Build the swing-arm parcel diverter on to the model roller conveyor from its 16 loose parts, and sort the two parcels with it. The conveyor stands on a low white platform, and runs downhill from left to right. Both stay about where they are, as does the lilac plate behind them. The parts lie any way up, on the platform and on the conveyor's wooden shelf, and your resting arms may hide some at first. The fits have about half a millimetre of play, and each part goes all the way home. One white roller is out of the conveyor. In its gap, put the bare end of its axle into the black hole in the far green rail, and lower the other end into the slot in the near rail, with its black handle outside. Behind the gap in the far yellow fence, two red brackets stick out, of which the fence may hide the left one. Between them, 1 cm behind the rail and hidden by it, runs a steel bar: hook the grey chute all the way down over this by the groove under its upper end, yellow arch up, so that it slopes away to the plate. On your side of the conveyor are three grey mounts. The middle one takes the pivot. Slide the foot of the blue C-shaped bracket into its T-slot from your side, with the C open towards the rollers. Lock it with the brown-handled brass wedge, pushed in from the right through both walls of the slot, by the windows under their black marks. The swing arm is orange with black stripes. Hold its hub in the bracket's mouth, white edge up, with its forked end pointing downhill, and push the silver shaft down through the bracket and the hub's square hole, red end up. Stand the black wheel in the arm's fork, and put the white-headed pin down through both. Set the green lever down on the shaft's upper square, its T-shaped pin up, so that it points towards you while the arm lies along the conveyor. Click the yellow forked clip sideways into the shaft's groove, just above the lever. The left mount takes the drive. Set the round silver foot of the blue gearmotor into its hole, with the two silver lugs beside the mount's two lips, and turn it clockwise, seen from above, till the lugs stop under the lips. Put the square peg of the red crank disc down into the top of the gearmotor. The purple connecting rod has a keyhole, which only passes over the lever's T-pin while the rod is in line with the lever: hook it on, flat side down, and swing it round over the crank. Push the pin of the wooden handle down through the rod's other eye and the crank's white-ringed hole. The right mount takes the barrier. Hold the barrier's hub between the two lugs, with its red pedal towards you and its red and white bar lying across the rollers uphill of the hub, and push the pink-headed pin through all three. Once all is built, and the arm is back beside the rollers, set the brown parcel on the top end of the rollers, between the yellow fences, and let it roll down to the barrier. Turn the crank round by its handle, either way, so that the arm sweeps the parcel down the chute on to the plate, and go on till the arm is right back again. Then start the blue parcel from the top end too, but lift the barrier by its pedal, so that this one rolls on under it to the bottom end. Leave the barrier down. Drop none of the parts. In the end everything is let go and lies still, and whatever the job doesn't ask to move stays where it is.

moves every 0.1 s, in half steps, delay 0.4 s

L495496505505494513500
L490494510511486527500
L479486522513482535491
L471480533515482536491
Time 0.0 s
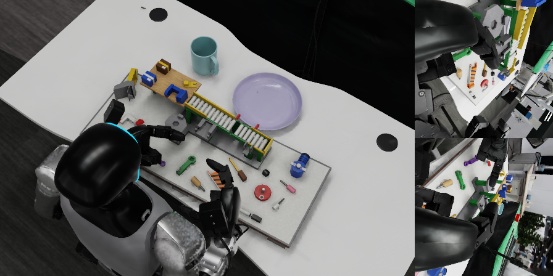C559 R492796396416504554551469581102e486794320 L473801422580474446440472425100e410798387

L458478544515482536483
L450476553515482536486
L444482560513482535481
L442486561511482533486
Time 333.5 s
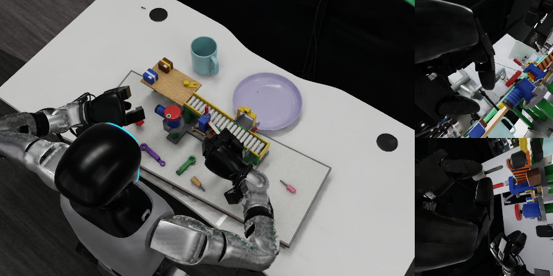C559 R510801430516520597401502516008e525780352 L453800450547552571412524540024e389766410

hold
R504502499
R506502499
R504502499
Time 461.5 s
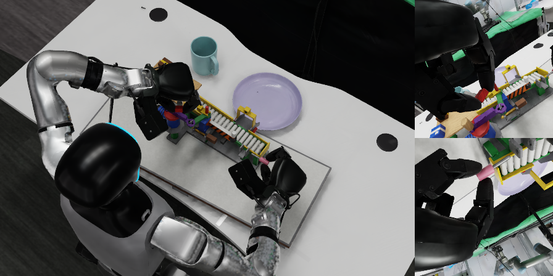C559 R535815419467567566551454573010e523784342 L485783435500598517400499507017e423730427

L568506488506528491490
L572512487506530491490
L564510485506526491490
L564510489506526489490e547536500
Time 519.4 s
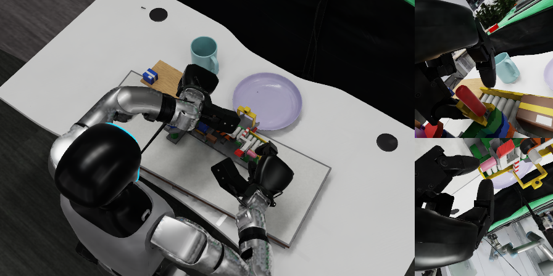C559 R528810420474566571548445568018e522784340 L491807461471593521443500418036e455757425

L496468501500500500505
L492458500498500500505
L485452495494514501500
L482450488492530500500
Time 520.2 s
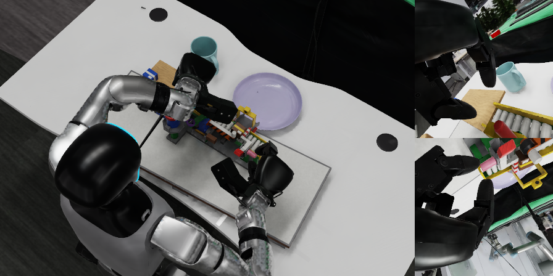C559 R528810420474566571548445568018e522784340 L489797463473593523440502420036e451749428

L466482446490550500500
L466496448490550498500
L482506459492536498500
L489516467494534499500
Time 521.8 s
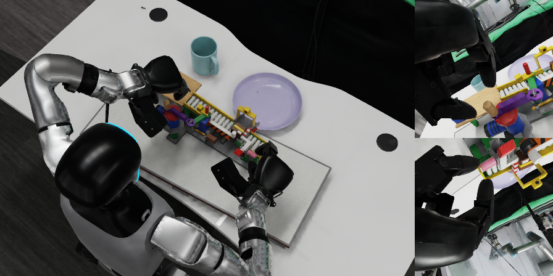C559 R528810420474566571548445568018e522784340 L473789449493596526402499480036e417734428

L503504496
L501504494
L501502494
L503502496
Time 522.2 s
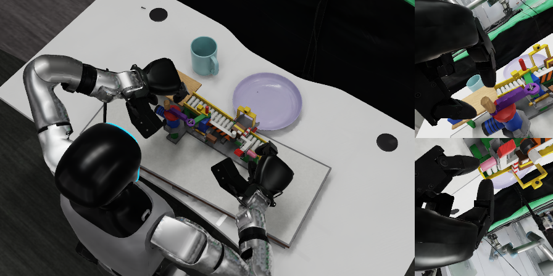C559 R528810420474566571548445568018e522784340 L473791449495596526401499485036e416735429

L503500496
hold
hold
hold
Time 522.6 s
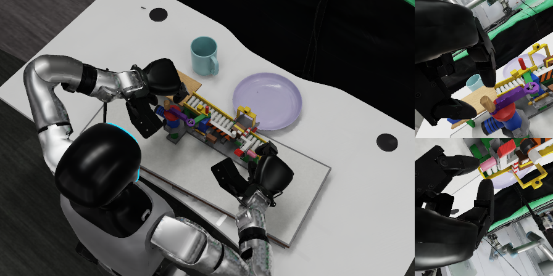C559 R528810420474566571548445568018e522784340 L473791449495597526401499485036e416736429

hold
L498510502500500500495
L497518505500500500495
L499520506
L499518506
L499516506
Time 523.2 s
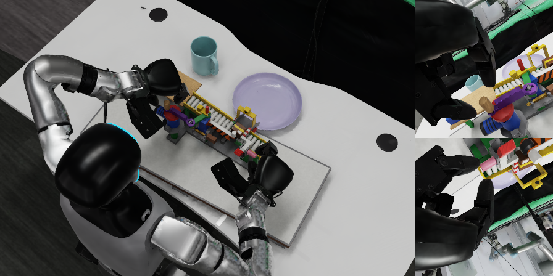C559 R528810420474566571548445568018e522784340 L473791449495597525401499486036e416736429

L498514508
L498514508
L498516508
L499510504
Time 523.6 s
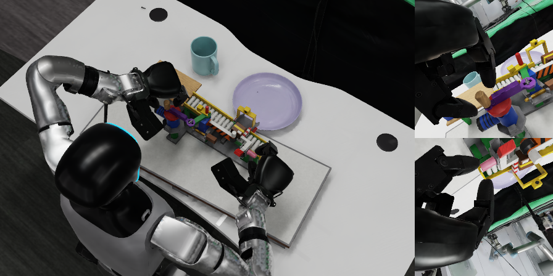C559 R528810420474566571548445568018e522784340 L473795449496597524401499485033e417738430

L499504504502500500489
L500500502502500500489
L500500502502500500493
hold
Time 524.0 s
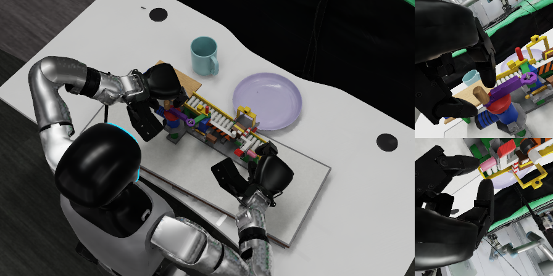C559 R528810420474566571548445568018e522784340 L472797450495597524401499485033e418739430

hold
hold
hold
L500500500502502500478
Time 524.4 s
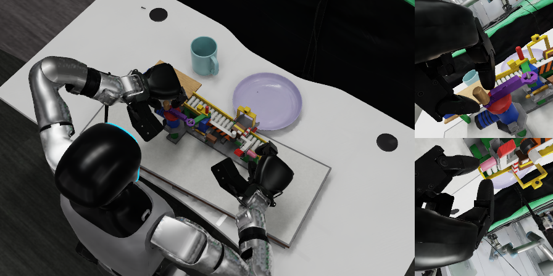C559 R528810420474566571548445568018e522784340 L472797450495597524401499485023e418739430

L500500500500502500478
L500500500500500500488
L500502500500500500490
L500502500500500500490
L500502500500500500490
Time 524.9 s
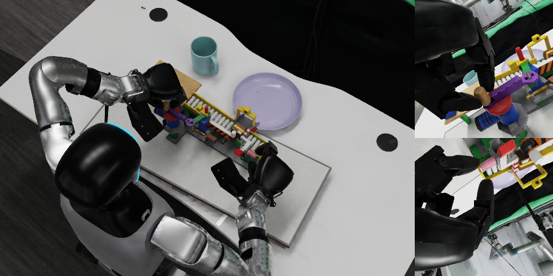C559 R528810420474566571548445568018e522784340 L473797450496597525401500485013e418739430

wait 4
L503500505492500500490
L508502512485500501490
L512500513487498501490
L514500509494498501490
L516500503
L518498502
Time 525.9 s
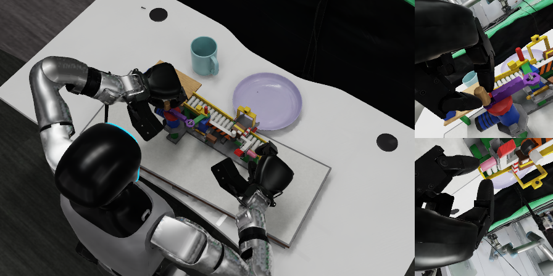C559 R528810420474566571548445568018e522784340 L473798451496597523401499486013e419739431

L517498495
L518498494
L517498489
L517498485
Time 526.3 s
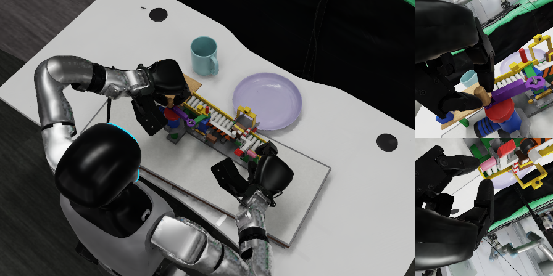C559 R528810420474566571548445568018e522784340 L475798453495598522401498485013e421740431

L514500482
L510498480
L507500477
L505500475
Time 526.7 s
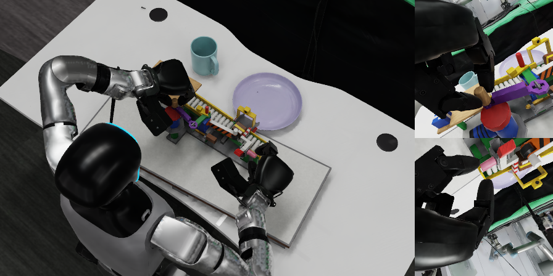C559 R528810420474566571548445568018e522784340 L478798453495597522401498485013e423740432

L501500474
L495500476
L490500481
L487500485
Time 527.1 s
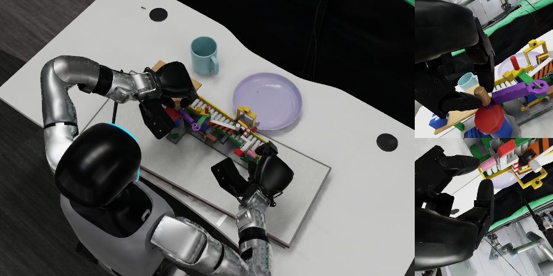C559 R528810420474566571548445568018e522784340 L479797451495597522401499485013e424740432

L486500489
L484500490
L481500494
L480500498
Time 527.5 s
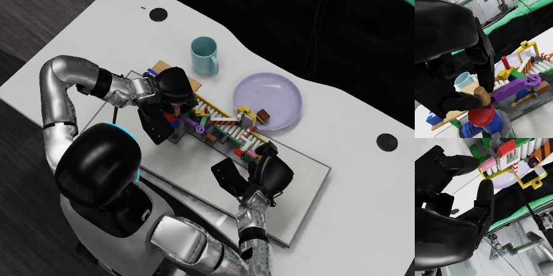C559 R528810420474566571548445568018e522784340 L479798447496598521401499486013e423739431

L481502502
L481502504
L482500506
L484502509
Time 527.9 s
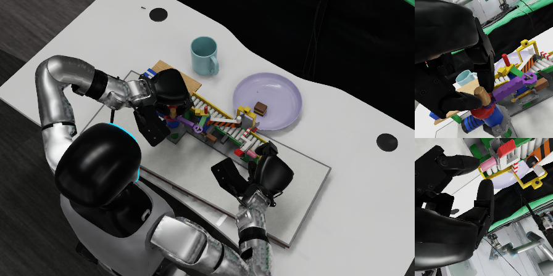C559 R528810420474566571548445568018e522784340 L476797445496598520401499485013e420739431

L487502514
L488502516
L488502520
L491502523
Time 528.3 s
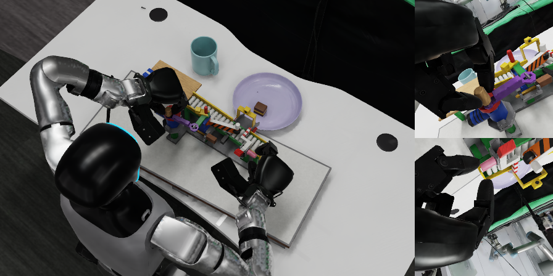C559 R528810420474566571548445568018e522784340 L474797446496598520401499485013e418739430

L492502519
L496500518
L501500516
L501500516
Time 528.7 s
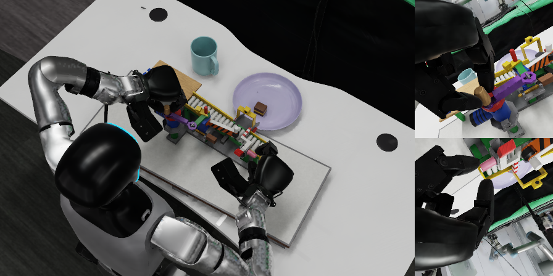C559 R528810420474566571548445568019e522784340 L473797449496598519401499487013e418739430

L500500510
L499500506
L499500504
hold
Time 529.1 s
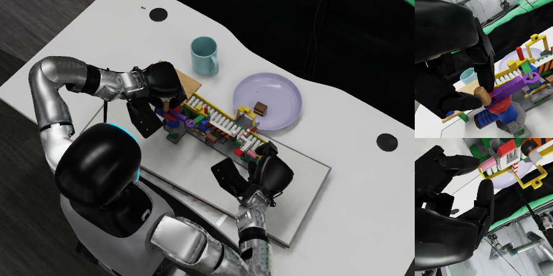C559 R528810420474566571548445568019e522784340 L472798451495598520401498486013e418739430

hold
hold
hold
L500500502500498500519
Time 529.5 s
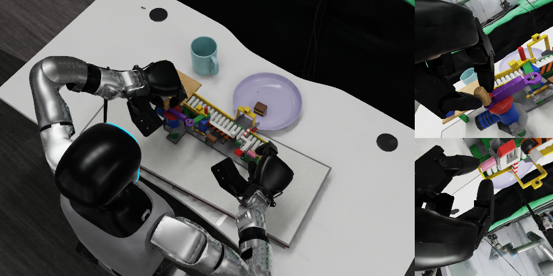C559 R528810420474566571548445568019e522784340 L472798452495598520401498486013e418739430

L500500502500498500519
L500500502500498500513
L502496498498502498510
L502496498500502498508
L502496498500502498506
L502496500500500500506
L502498500500500500505
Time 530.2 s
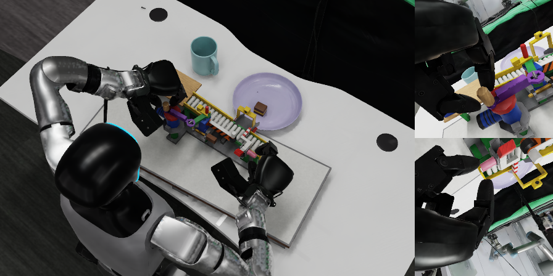C559 R528810420474566571548445568019e522784340 L472798452494598520401497485020e418739430

L502498500500500500505
L501492506500500500505
L499486512500500500505
L497476522500500500505
L495466532500500500505
L492470537491486494506
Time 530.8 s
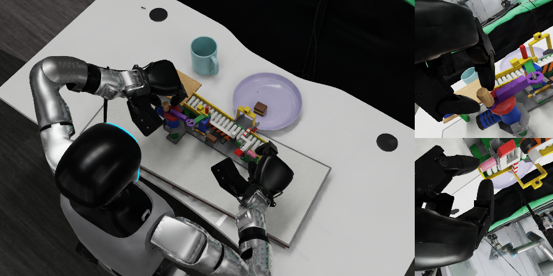C559 R528810420474566571548445568019e522784340 L472797452495598520401498485022e418739430

L490480537484472490506
L483490543478464487510
L476498548476462487509
L469502559477462485512
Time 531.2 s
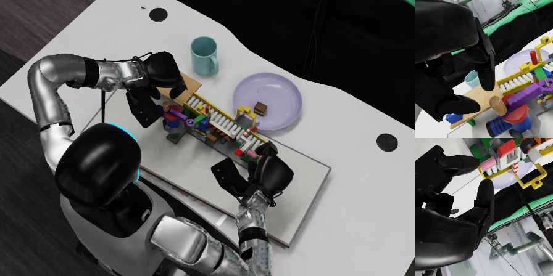C559 R528810420474566571548445568019e522784340 L472793456495598520401498485022e417738430

L466504562477462485510
L466508564479462485513
L471508559481466486511
L481502543486474489509
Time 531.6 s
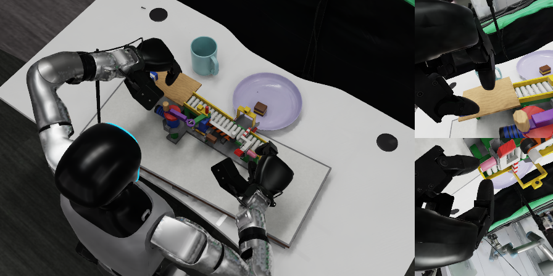C559 R528810420474566571548445568019e522784340 L467793465499600505407501462027e417740430

L484502536488476489510
L486508530488478489509
L486512530488478489508
L487504524491482492507
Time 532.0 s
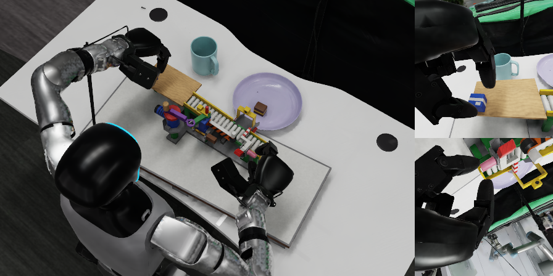C559 R528810420474566571548445568019e522784340 L462795475506600493417501444033e418745432

L490504516493484492506
L494510511493484494505
L496514509491484494505
L494514511493484494505
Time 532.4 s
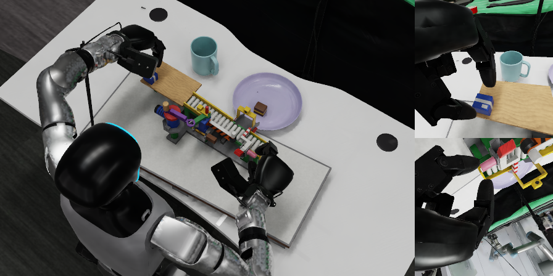C559 R528810420474566571548445568019e522784340 L460797479512599487424500435037e420748432

L494514511493484494505
L494510509493486496505
L494504507496492497505
L495500505498494500505
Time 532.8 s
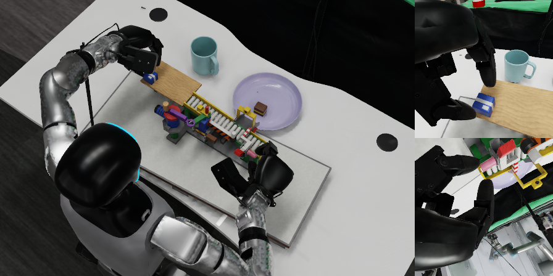C559 R528810420474566571548445568019e522784340 L460800480516597484429500429038e421751433

L495502503500496500505
L495500503
hold
L496500501
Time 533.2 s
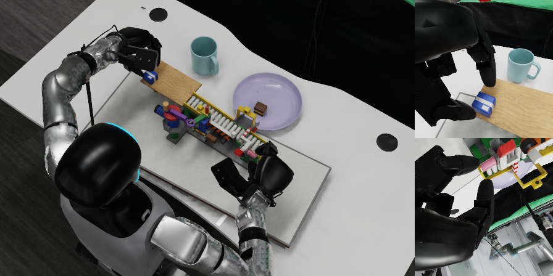C559 R528810420474566571548445568019e522784340 L460801480518597482433499426038e421752433

L496500501
hold
hold
hold
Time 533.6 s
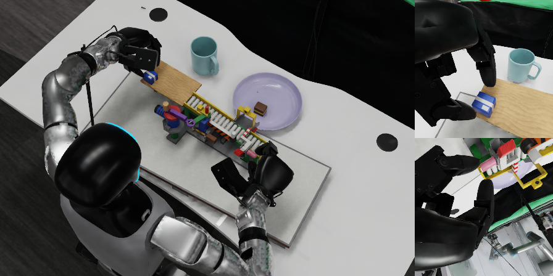C559 R528810420474566571548445568019e522784340 L460801481519597482434499425038e421752433

hold
L502508498502496500500
L505516497504494501500
L505518497504494501500
L505518497
L503520496500496502500
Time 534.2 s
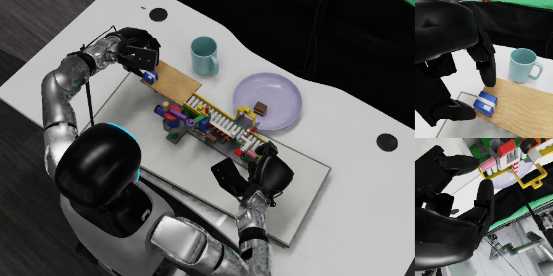C559 R528810420474566571548445568019e522784340 L459801481519597483434499425038e421752433

L503520495
L503518495
L503518495
L501516496498502502493
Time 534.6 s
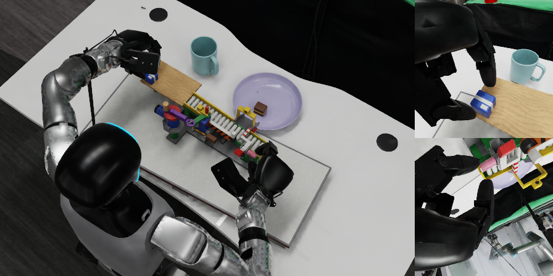C559 R528810420474566571548445568019e522784340 L460803481519597486437501423038e421752433

L500512498500500500493
L498508498500500500463
L498506498500500500464
L498506498498500502477
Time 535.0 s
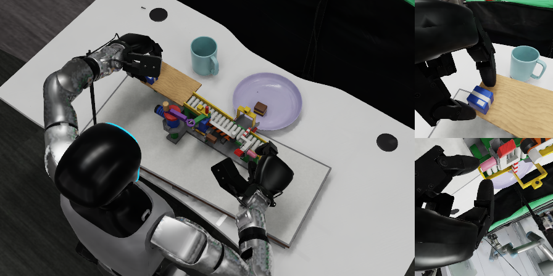C559 R528810420474566571548445568019e522784340 L461806480519597485437500422038e422753433

L498506498498500502477
L498506498498500502477
L498506498
L498506498
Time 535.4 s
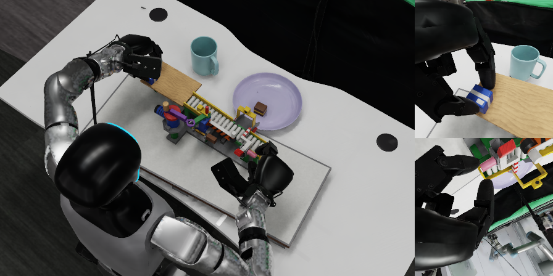C559 R528810420474566571548445568019e522784340 L461806480519597486437501422026e422754433

L498506498
L498504498
L498504498
L498504498
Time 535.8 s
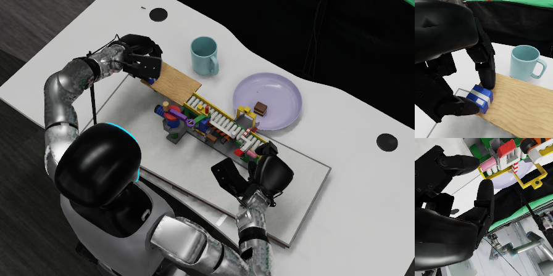C559 R528810420474566571548445568019e522784340 L461806480519597486437501422026e422754433

L498504498
L498504498
L498504498
L498504498
L498504498
L498504498
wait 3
R500498500494490491500 L500494498
R498496502484482478500 L500486498
R493492505478476469496 L500468498
R489492506476476466500 L500450500
R485490505476478466500 L521442496507500497490
R484486507476478468500 L539442488508498500490
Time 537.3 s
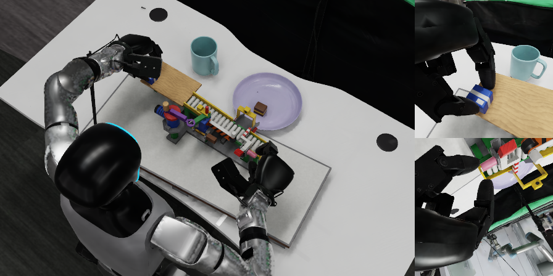C559 R528809420475568569545445571019e523783340 L461806480519597485438500422026e422753433

R484486507479480471493 L561458474510498500490
R486486507481480474493 L568470469508496500490
R489490504485484476495 L563478470507496497490
R491488506485486476500 L567476471507496497490
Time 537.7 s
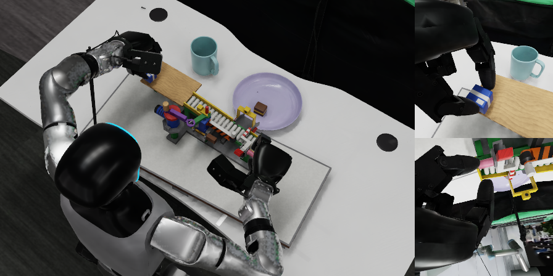C559 R526807421481582553520450584019e527778343 L463800477516597483438497422026e421749433

R491490506484486478500 L574476469509498496490
R492488507484486478500 L578478467509498496490
R492490507485486476495 L574482471509496496490
R492492507487486477495 L568484476509496496490
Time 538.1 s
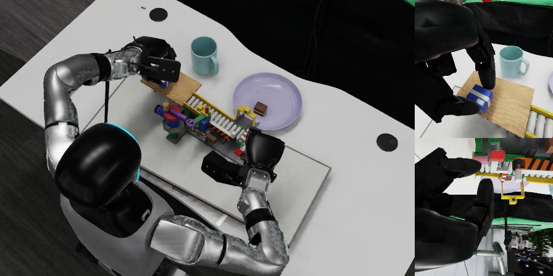C559 R523804423487590543503457590013e529774346 L472799471513598485439496421026e426746433

R495494505488488479500 L561484480509496496490
R497496504491492486500 L547480491509496494490e525508497
R497496505491490486496 L535486501509496494490e516512499
R496498507491490484500 L527492506512498492490
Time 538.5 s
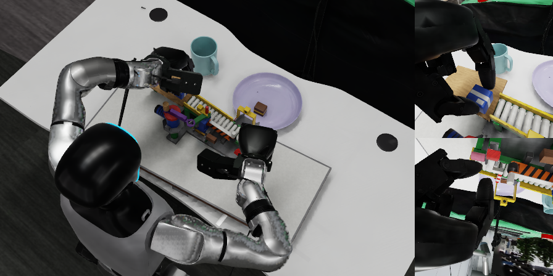C559 R521802424496594533489466594006e531771350 L484801463510598486440495420026e433746433

R496498507491490484500 L527494506511500494490
R501500504493492486500 L523492507511500494490
R503500505494494489500 L521492508509500494490
R503504505493492486500 L515490507507500495490
